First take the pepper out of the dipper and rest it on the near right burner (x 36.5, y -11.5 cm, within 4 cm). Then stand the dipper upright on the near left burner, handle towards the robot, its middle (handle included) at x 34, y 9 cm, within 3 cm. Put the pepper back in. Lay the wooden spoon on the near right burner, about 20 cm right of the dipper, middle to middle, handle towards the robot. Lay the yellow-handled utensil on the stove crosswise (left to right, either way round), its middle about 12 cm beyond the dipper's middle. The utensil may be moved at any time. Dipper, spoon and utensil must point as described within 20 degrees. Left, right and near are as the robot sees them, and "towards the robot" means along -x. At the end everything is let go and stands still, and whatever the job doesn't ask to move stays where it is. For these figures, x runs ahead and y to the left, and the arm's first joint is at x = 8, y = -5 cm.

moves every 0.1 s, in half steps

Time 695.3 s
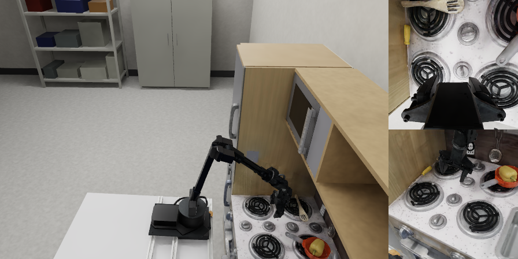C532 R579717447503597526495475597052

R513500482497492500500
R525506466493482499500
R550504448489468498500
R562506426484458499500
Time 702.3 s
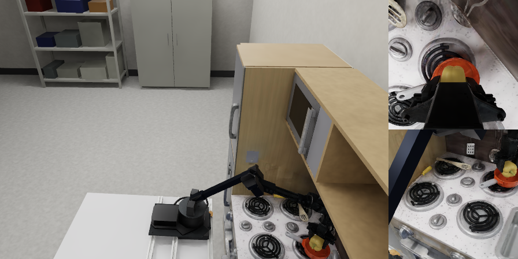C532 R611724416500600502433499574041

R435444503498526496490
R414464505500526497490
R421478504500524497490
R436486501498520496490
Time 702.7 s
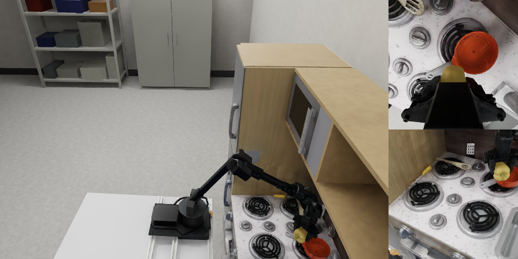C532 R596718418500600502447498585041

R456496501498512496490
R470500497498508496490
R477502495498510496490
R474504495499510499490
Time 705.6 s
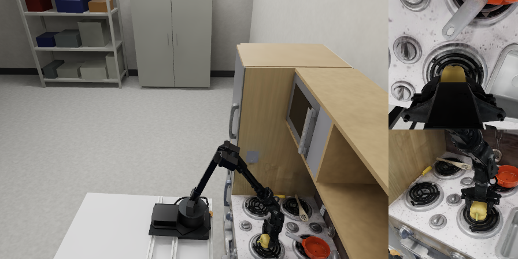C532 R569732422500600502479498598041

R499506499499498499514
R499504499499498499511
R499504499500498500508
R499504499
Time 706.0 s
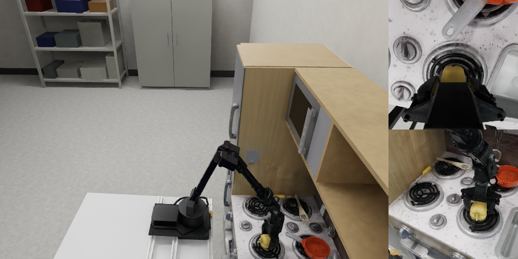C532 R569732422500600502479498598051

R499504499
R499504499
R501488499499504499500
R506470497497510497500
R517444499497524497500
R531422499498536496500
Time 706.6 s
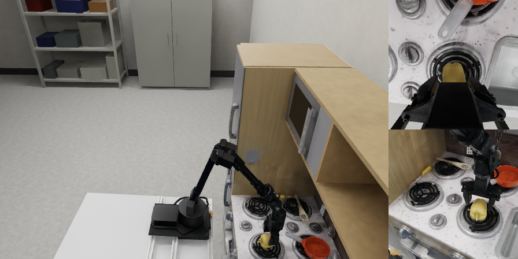C532 R570725422500600502495498600051

R552436499497538497500
R564462504497538500500
R554488506497524500500
R534506507497512503500
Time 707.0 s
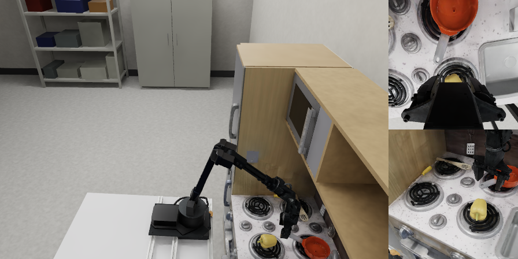C532 R580716420503600502523498597051

R524510506497508503500
R523510507499506501500
R542514511497516503500
R563514514497526503500
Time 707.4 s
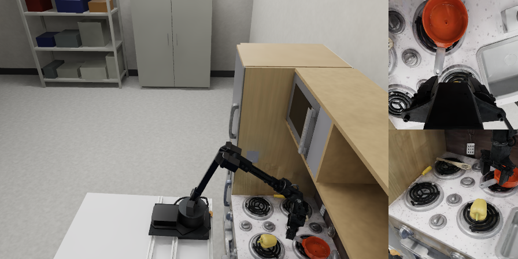C532 R587715419503600501539498592051

R563524517497522500500
R553534522497518500500
R522548523497512503500
R500556524497504506500
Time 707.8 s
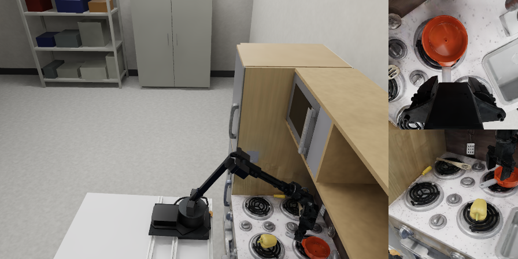C532 R595719419503600500554498584051

R495536517
R501514511499496501500
R502508513
R502510513499494501500
R502508513499494501500
R502510513497494500500
R501510514499494499500
R501510514499494501500
R503508514497494500500
R502508513497494500500
R501510514499494501500
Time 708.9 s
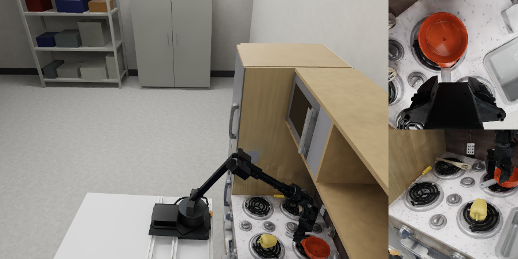C532 R595721419502600500556499583051

R502510513499492501500
R502508513499492499500
R501510514497492500500
R502510513499494501500
R502508513499494501500
R501524520499488501488
R501540525499484501488
R500550527499486501493
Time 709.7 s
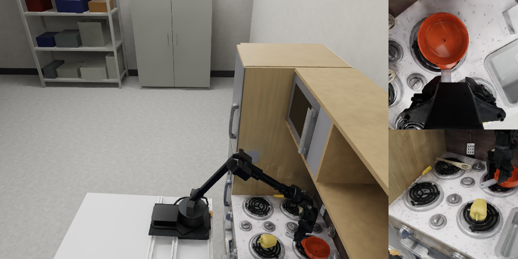C532 R595724419502600500556499583040

R497558530497486503500
R497556530497486503500
R496552529499488504500
R498530517499490501500
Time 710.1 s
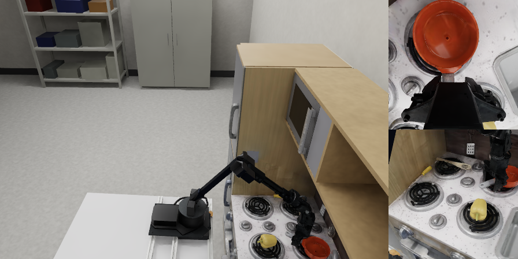C532 R595731421501600500554499584039

R501514511497492500500
R501506511499492499500
R501508511499492499500
R502508513499492499500
R501510511497492500500
R501510514497492500500
R503508514499492499500
R502508513499492499500
R501508514499492499500
R502508513497492500500
R502508513497492500500
R501508514499490499500
R502508513499492499500
R502508513497492500500
R501508514497492500469
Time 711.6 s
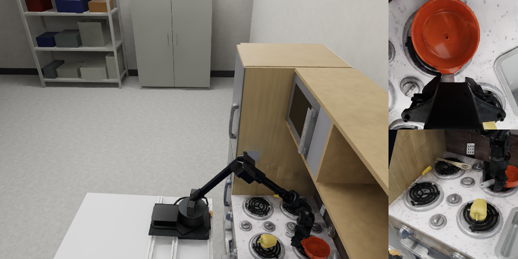C532 R595732421501600500554499584033

R501508514499492499469
R502508513499490499482
R502510513499492501489
R502510513497492500489
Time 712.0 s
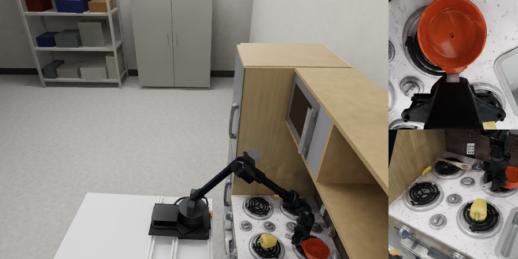C532 R594732421501600500554499584020

R499508513497492500489
R499510513499492501490
R502508513499492499490
R501508514499492499490
R502508513497492500490
R502508513497492500490
R501508511499492499490
R501508514500492500490
R502508513499492499490
R502508513497492500490
R502506513497492500490
R501508514499492499490
R498486514497488500490
R498462514497486500490
R485454535497484497490
R470452554497484494490
R451466577498480496490
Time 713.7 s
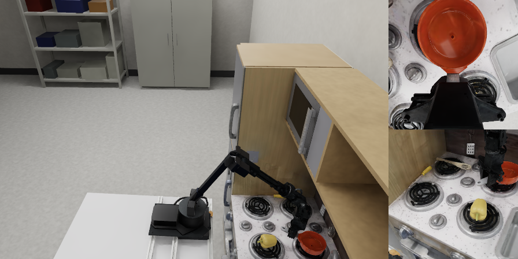C532 R589724426500600501551500586020

R441474595497476497490
R441484598498476496490
R442490596498476496490
R453494579498480496490
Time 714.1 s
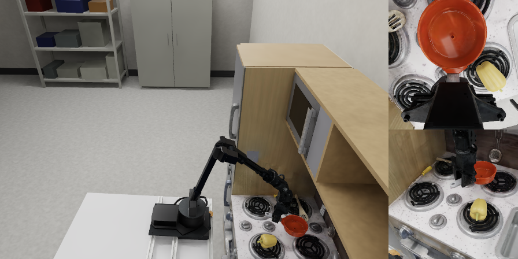C532 R577722441500600500543500590020

R466496564498480496490
R475498548498484496490
R479500541498486496490
R480502536498486496490
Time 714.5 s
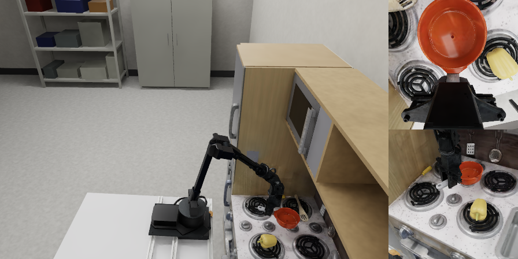C532 R572721447500600501539499592020

R479502538498486496490
R463502555498484496490
R448502575498480496490
R435504589500474497490
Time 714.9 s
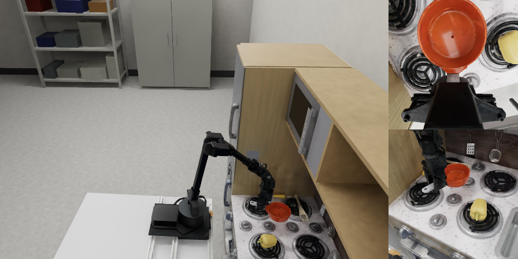C532 R565721456500600500536500593020

R428506597500472497490
R433510591500474497490
R439514582500474497490
R452524559499476499490
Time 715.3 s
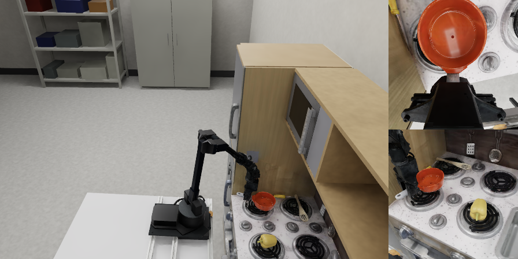C532 R554723470500600500527500596020

R464534540497476500490
R477542522497480500490
R485546513499482501490
R488542508499486501490
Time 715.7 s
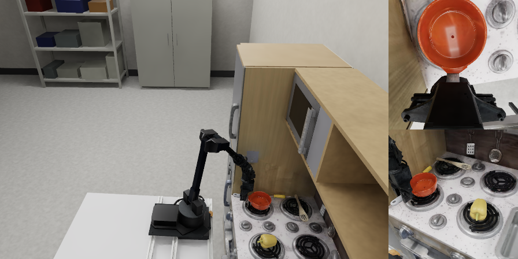C532 R552729473501600501522499597020

R485538508499488501490
R487524505499490501490
R493508507499492499490
R493504507499490499490
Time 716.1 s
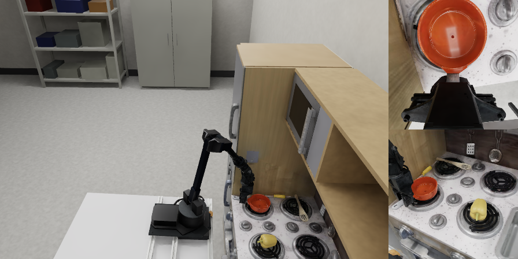C532 R552732473500600500522500598020

R493506507501490499490
R495504509500490497490
R495504509500490497490
R493506507500490500490
R493506507500490500490
R493504507499490499490
R493504507499490499490
R493506507500490500490
R493506507501492499490
R492506506499490499490
R495504509499490499490
R493504507500492500490
R493504507499490499532
R495504506499492499532
R495504506501492499522
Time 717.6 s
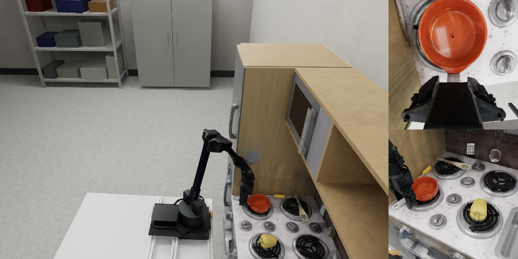C532 R552732473501600500522500598049

R493504505500490500500
R497490503499490499500
R500476503500488497500
R509454487500484497500
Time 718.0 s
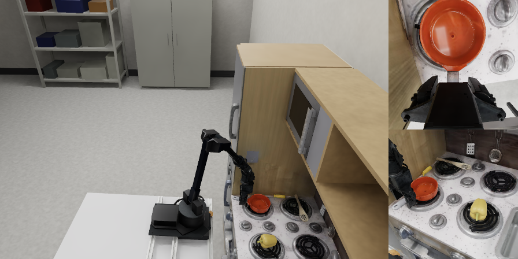C532 R551729473500600500518500598050

R519436471501482496500
R530438441501482496500
R540446412504482496500
R540464403503488497500
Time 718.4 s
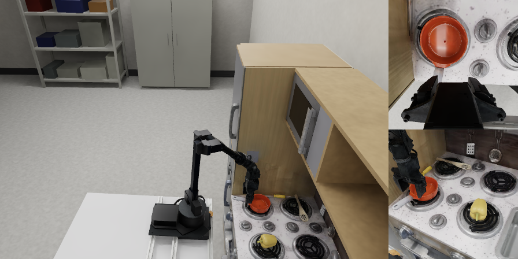C532 R555718462500600500498500600050

R537478406501494496500
R525492431501496499500
R518498448
R512502463500498500500
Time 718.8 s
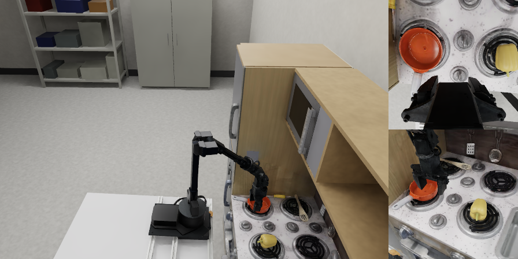C532 R560716451501600501494499600050

R510506468499496501500
R510506463500494503500
R512506454500492503500
R522506425500490503500
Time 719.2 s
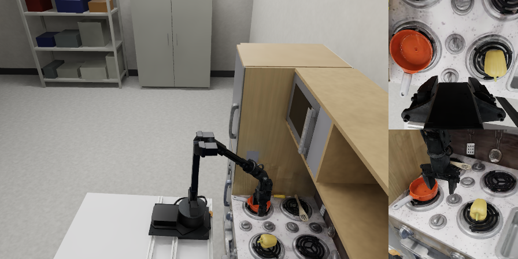C532 R563715444501600501487500599050

R530504402501486501500
R527508400501490501500
R523510407499492501500
R517518431500494500500
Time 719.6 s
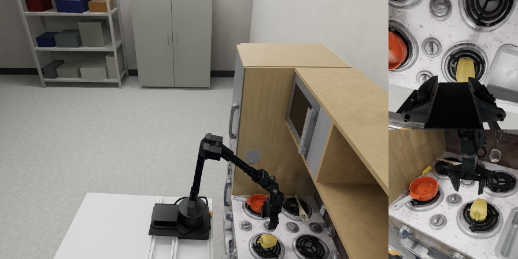C532 R568715428502600501477500597050

R512524451499496499500
R499536472500498503500
R490544488502496504500
R491528495
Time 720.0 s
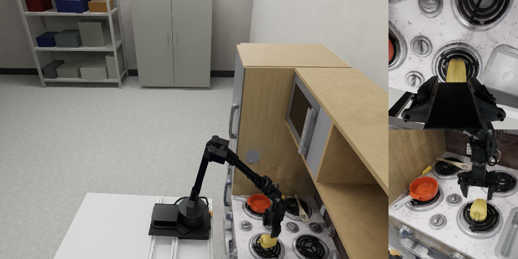C532 R569720424500600501475499597050

R499510499500496500500
R499506499
R497506497
R497506497
R498506496
R497508497
R497508497
R497506497
R497506497
R497506497
R497508497
R497508497
R497508497
R497506497
R495526493
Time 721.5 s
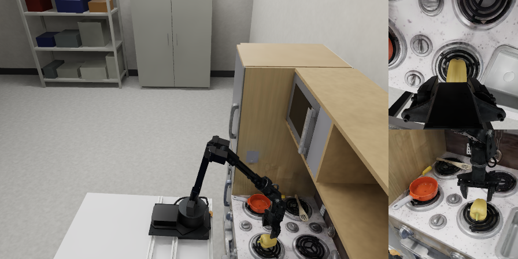C532 R569720424501600501473499596050

R495544490
R492556490
R491560492
R491554495
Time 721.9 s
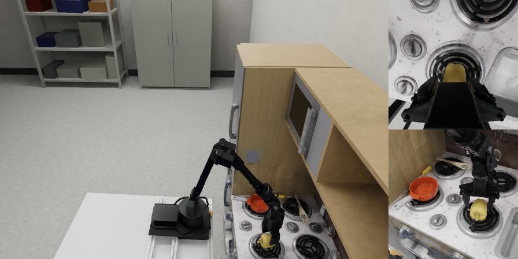C532 R569729422501600501473500596050

R488550495502502504500
R493528499
R500510500500500500500
hold
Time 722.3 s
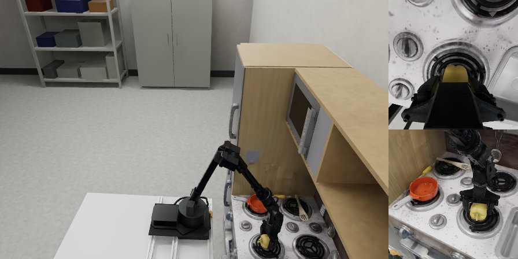C532 R568733422500600501474499596050

hold
hold
hold
hold
hold
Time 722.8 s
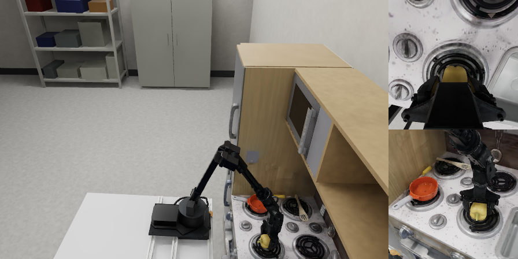C532 R569733422501600501474499596050

R499502499500498500483
R497504500499498501483
R497502500500500503490
R497502500500500500491
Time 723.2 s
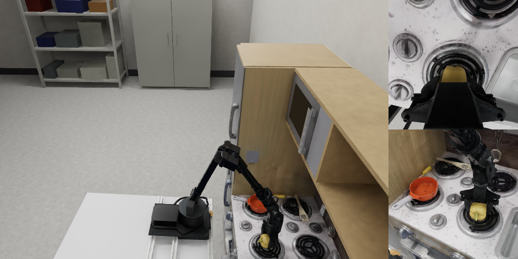C532 R569733422501600501473500596042

R497502500500500500492
R497502500500500503492
R504476498499510499490
R510452495498520496490
R509430522497530497490
R509414549497534497490
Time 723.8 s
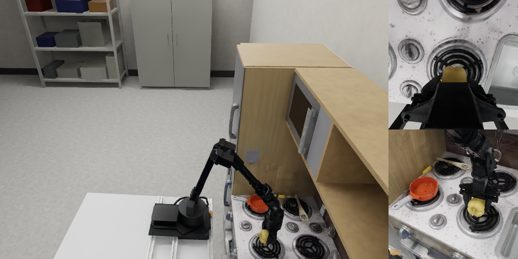C532 R568726423500600501495499600042

R512424582497536494490
R513440604497538494490
R510464607498524496490
R508476592498514496490
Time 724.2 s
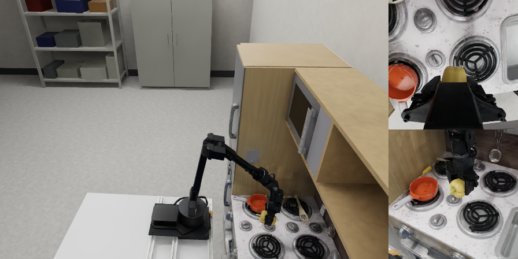C532 R569717437502600501527499596042

R503486565499506499490
R501488550497500500490
R501490544497502500490
R501492544499504501490
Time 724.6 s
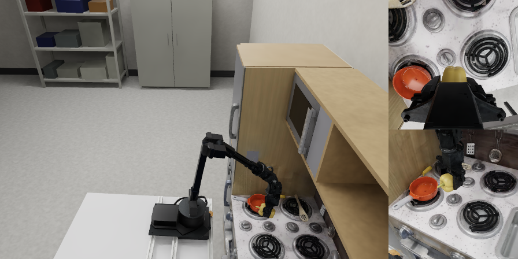C532 R570716444502600500536499593042

R500496568499514501490
R498500591499526501490
R498502606499526501490
R495504606497524503490
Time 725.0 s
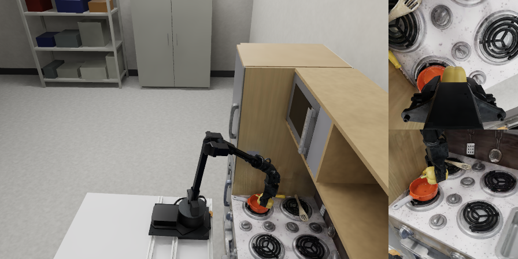C532 R571716458502600501559498580042

R497510584497516500490
R496520564499506499490
R489530536497504500490
R484536523496502502490
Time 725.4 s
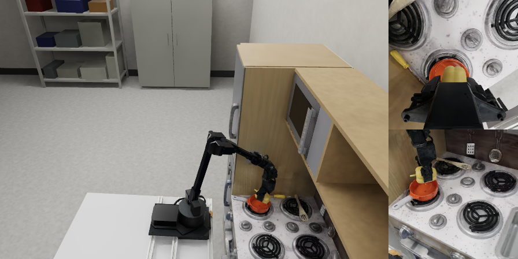C532 R571719466501600500568499573042

R489518515
R493502510499496501490
R496496513
R496498513
R495498512
R495498512
R495498512
R495498512
R496498513
R496498513
R495496512499494499490
R495498512
R495496512
R495498512
R495498512
R491520519499494499490
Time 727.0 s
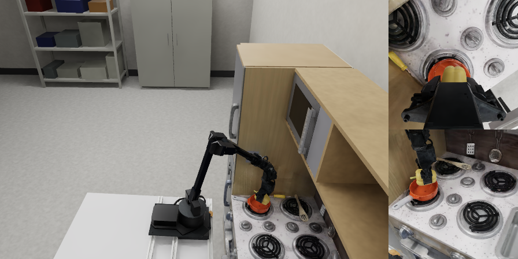C532 R571721466502600500569499572042

R487540523499492499490
R485548522499492501490
R484548518497492503490
R487540518497492503490
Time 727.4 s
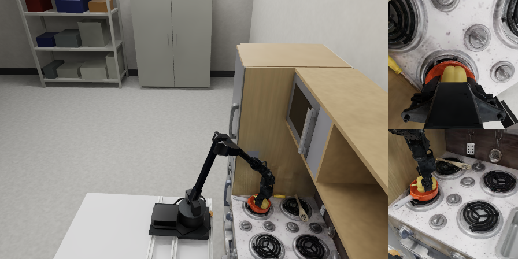C532 R570729467502600500569499573042

R484536515499492504490
R492516515499494501490
R495502512497494500490
R496496513499494499490
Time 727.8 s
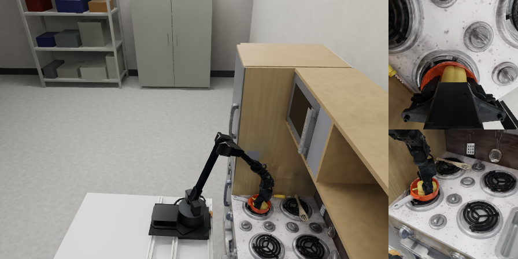C532 R570732467501600500569499573042

R494498513
R496498513
R495498514500494500490
R496498513
R496498513499494499490
R494498513499494499490
R494498513499494499490
R496498513
R496498513
R495498512
R495498514500494500490
R495498514500494500490
R495498512499494499514
R495498512499494499511
R495498512500494500507
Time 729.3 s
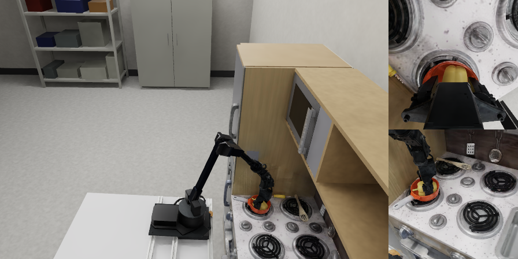C532 R570732467501600500569499573050

R496498510
R496496510
R496496510
R502482510499500499500
R506466511500506497500
R519442503500520497500
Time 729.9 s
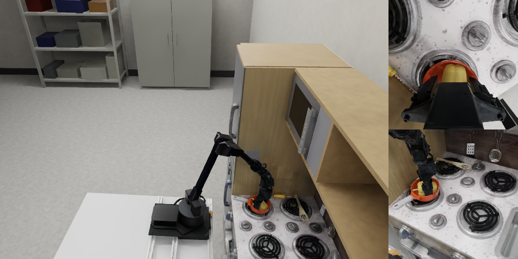C532 R570730467500600499572501570051

R534422498500532494500
R562432500498540496500
R579454505497540500500
R584476501497536500500
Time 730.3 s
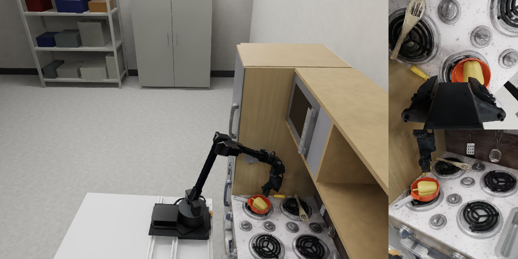C532 R582717471502600500586498550051

R576500494496534502500
R552508493496524502500
R534508493496514502500
R524506492496512502500
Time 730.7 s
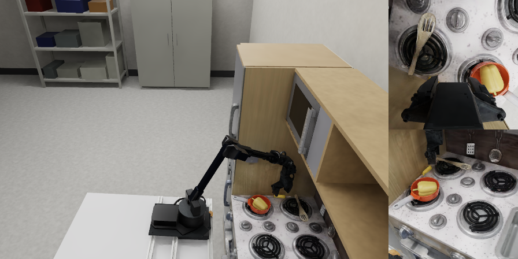C532 R592718471502600500593498537051

R524504492497510500500
R546508494497520500500
R566512496496532502500
R580520495496538502500
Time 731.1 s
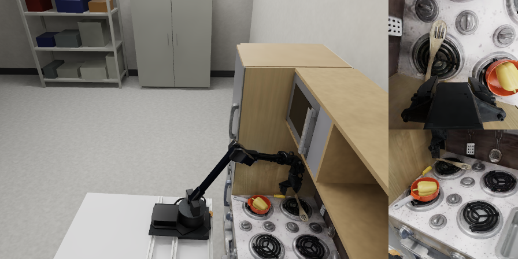C532 R602718473502600500598498522051

R582528494496538502500
R568532491497530500500
R546538491496522502500
R518544486496518504500
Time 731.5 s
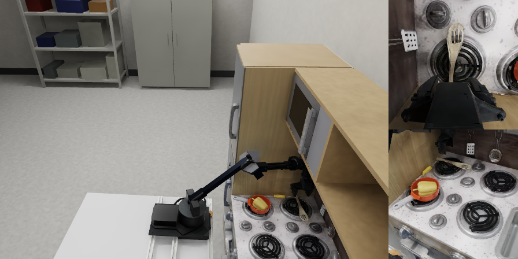C532 R614723473502600500600498504051

R501548484496516504500
R498524490496510502500
R500502500497502500500
hold
